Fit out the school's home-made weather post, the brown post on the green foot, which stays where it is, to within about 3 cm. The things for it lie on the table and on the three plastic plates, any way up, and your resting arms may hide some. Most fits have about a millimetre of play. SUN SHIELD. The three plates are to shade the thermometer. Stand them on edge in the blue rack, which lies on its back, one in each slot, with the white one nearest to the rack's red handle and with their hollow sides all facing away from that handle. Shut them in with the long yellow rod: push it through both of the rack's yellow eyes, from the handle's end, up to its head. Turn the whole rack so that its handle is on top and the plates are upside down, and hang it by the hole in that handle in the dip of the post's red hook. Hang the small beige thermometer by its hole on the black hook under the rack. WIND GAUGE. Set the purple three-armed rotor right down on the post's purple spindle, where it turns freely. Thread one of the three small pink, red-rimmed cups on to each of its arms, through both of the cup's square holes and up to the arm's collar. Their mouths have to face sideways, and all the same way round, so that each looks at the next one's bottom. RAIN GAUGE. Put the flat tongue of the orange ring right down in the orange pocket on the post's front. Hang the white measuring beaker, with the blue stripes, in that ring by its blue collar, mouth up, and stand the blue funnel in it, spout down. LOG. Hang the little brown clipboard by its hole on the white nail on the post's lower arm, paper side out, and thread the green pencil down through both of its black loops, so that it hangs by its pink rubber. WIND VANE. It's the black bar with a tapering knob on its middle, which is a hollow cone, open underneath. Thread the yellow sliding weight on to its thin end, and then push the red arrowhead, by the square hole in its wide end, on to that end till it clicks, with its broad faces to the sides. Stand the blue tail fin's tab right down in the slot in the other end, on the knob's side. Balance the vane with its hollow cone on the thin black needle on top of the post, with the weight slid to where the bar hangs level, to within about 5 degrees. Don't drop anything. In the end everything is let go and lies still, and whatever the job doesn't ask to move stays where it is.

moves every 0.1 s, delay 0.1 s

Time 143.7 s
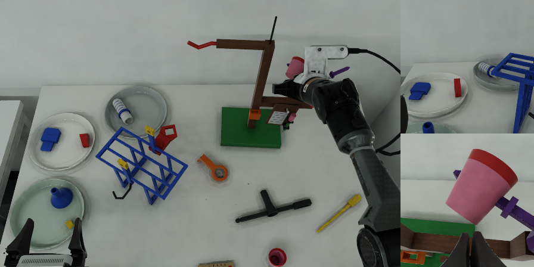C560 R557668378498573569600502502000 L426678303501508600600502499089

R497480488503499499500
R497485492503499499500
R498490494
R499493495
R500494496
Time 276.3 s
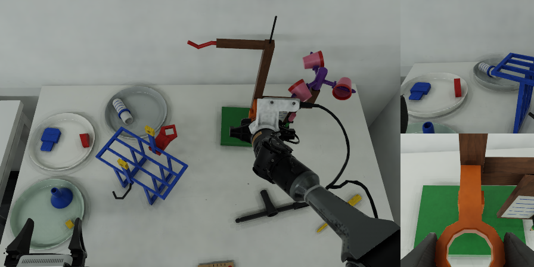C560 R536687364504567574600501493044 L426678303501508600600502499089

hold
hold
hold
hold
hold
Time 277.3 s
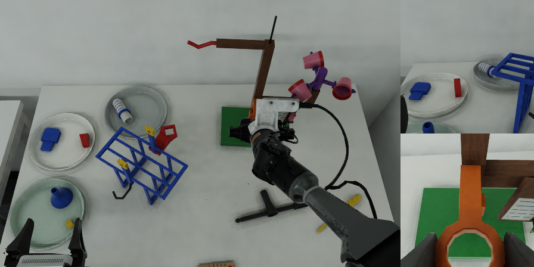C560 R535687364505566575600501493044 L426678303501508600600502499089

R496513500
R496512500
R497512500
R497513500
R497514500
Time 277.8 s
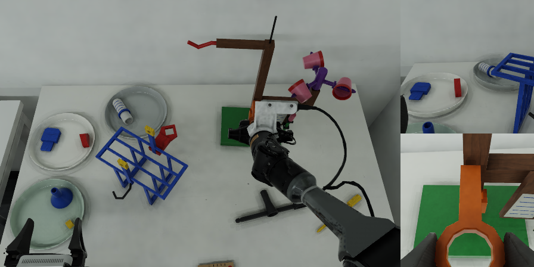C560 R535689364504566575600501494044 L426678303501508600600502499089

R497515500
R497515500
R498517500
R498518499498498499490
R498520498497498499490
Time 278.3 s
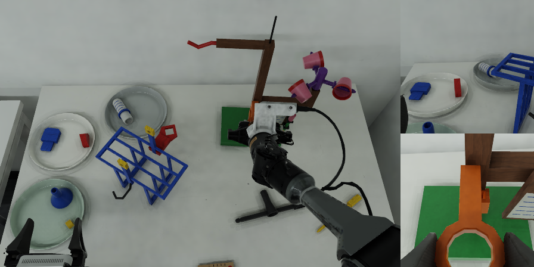C560 R535690364504564576600501494044 L426678303501508600600502499089

R499523498496499499490
R500500500500500500490
hold
R500503500
R500503500
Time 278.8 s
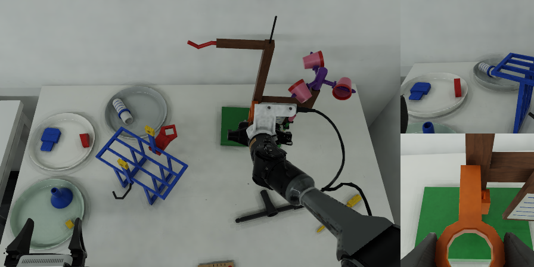C560 R535690365504564577600501494044 L426678303501508600600502499089

R503496502498501500490
R506489504498501501490
R506489502496501500490
R505490499495501500490
R505492499497501500490
R503495499
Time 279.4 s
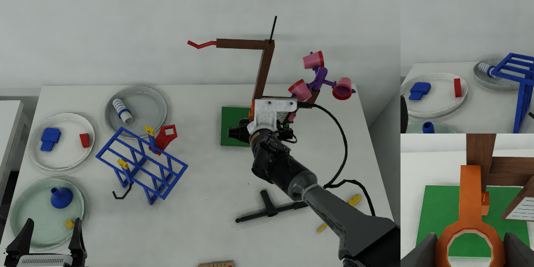C560 R535688364504567574600500495044 L426678303501508600600502499089

R502498501
R502498502
R501498502
R502498502
R501498501
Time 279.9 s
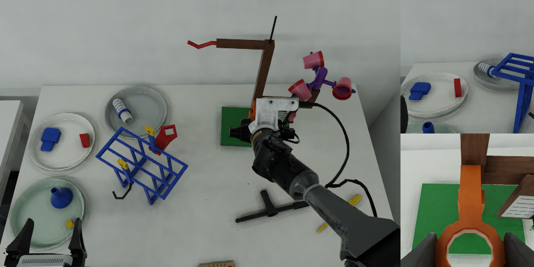C560 R536688364504568574600500494044 L426678303501508600600502499089

hold
hold
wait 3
R498499498501499500490
R497498494501498499490
R496503495
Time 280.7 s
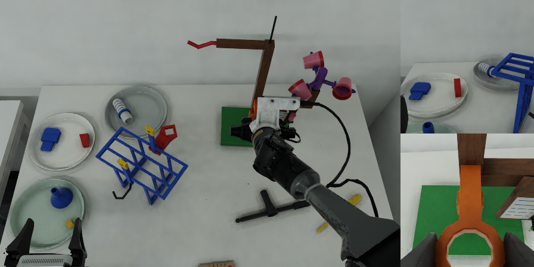C560 R536687364504567574600501494044 L426678303501508600600502499089

R495509497
R495513498
R495512499
R497508499
R499503500500499500490
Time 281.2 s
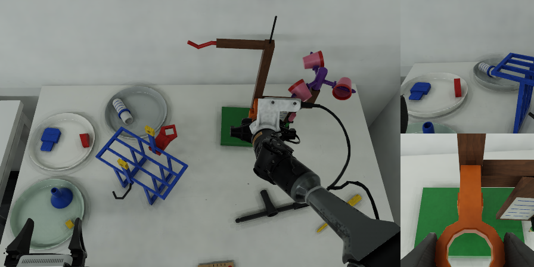C560 R536686364504566575600501493044 L426678303501508600600502499089

R499503500
R499504500
R499504500
R499504500
R499504499
R499504499
R499504499
R500503500
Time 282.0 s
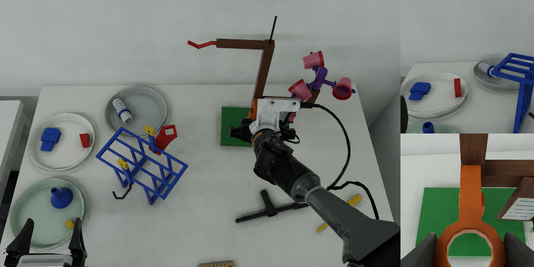C560 R536687364503566575600502494044 L426678303501508600600502499089

R500503500
R500502500
R500502500
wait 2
R500503500
R500505500
R500506500
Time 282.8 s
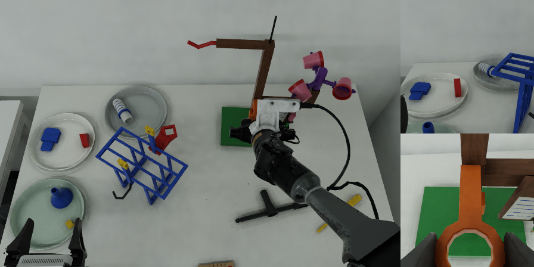C560 R536687364503566575600501495044 L426678303501508600600502499089

R500506500
R500506500
R500506500
R500508500
R501509500
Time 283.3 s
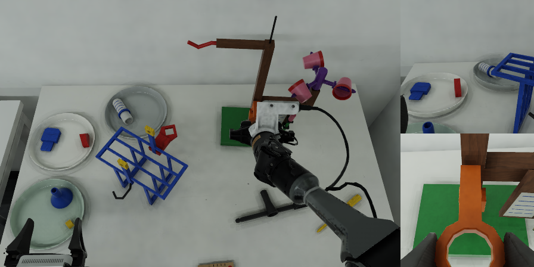C560 R536689364503566575600501495044 L426678303501508600600502499089

R501509500499500499490
R501510499
R500510499
R500511499
R499510499
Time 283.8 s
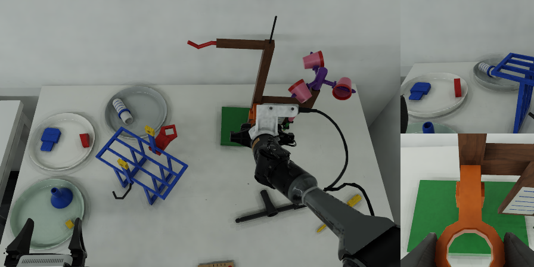C560 R536692364504566575600500495044 L426678303501508600600502499089

R499509499
R499509499
R499510499
R499509499
R499510499
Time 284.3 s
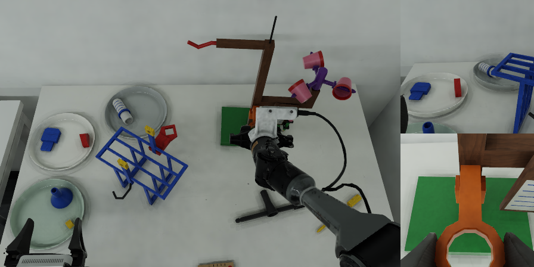C560 R536695364503566575600501495044 L426678303501508600600502499089

R499511499
R499512499
R500500500500500500490
hold
hold
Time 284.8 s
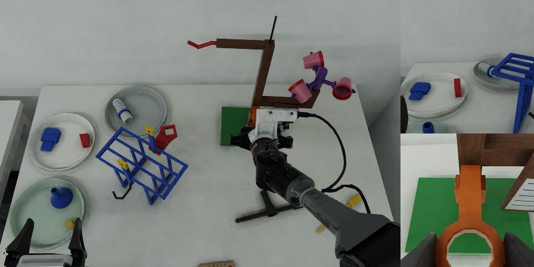C560 R536695364503565576600502494044 L426678303501508600600502499089

hold
R502501502499501500490
R505501504499502499490
R505501504
R505504503498502499490
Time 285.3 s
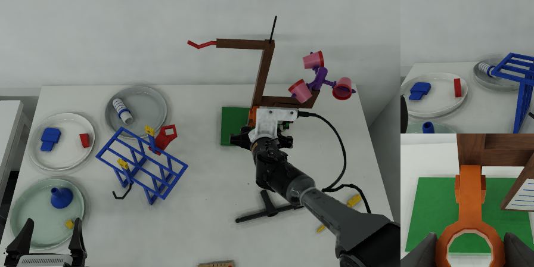C560 R536695364503565576600502494044 L426678303501508600600502499089

R505507503497502499490
R506508503497502499490
R503509501
R501509500498501499490
R502508500
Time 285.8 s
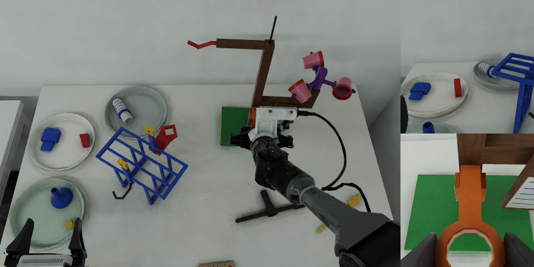C560 R536696364503567574600501494044 L426678303501508600600502499089

R502508500
R502507500
R502507500
R502507500
R502507500
R502507500
R502506500
R500508498499500499490
R499510497
R497512495499499498490
R497512495498499497490
R498510497498500498490
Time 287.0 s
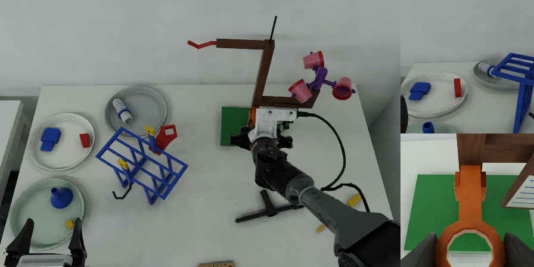C560 R536696364503566575600502494044 L426678303501508600600502499089

R500508498
R500508498
R500509498
R499509498
R499509498
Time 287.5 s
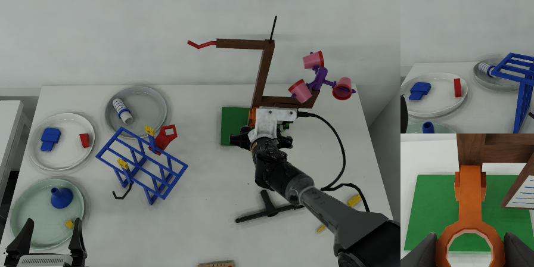C560 R536696364503566575600502494044 L426678303501508600600502499089

R499509498
R499509498
R499509498
R499509498
R501507499499500499490
R503506500
R503507500
R502508499
R502508499
R502508499
R502508499
R502508499
R502508499
R502507499
R502508499
R502507499
R500508498
R497509497498499498490
R496509496
R498509497
R500508498
R501508498
R499508498
R499509498
R499508498
R499508498
R499509498
R499509498
R499508498
R502498501500501499490
R505487503501502499490
R504484503
R503481503
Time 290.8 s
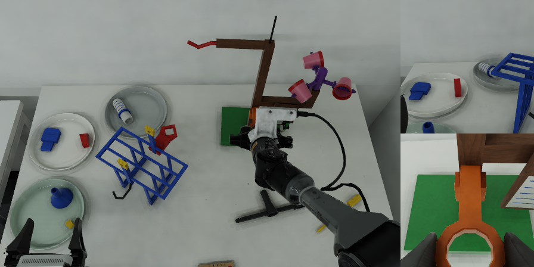C560 R536696364503567574600501494044 L426678303501508600600502499089

R502478503
R502475502502502500490
R502473502503502501490
R502471502503501501490
R501475501
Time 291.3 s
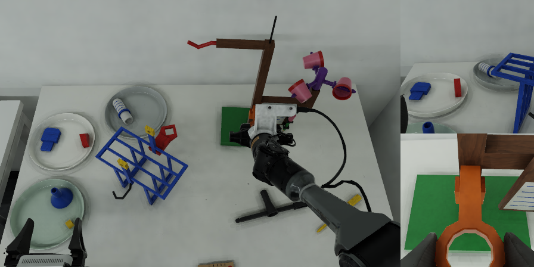C560 R536693364505568573600500494044 L426678303501508600600502499089

R500481499502500500490
R501484499
R501486500
R501487500
R501488500
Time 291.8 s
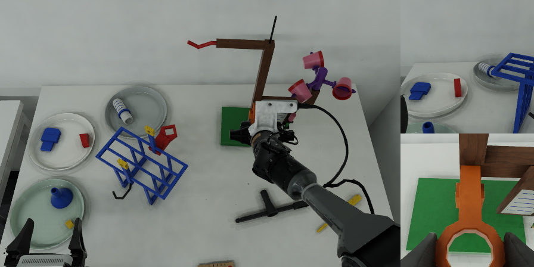C560 R536691364505568573600498495044 L426678303501508600600502499089

R501488500
R501488500
R501490500
R500494500
R500497500
